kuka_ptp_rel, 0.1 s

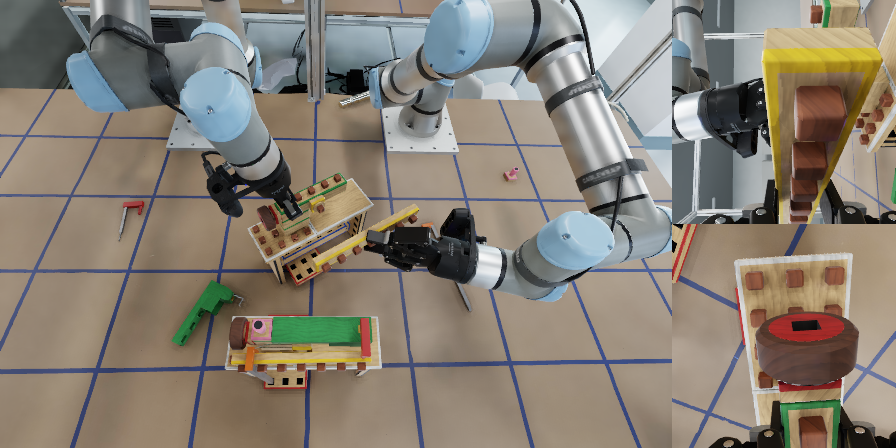R joints 104 -76 86 -97 -76 74, 509 -38 253, -13 22 -97, -86 -50 1, 32. L joints -79 -131 -63 -164 26 -91, 614 115 302, -24 -97 0, 0 0 -100, 31. Camera 869 24 809, -50 5 -87, 2 100 4

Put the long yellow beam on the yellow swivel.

R: GRIP(0.4)
L: PTP_REL {A1 -0.26, A2 0.18, A3 -0.71, A4 0.55, A5 -0.26, A6 -0.02}
L: GRIP(0.2)
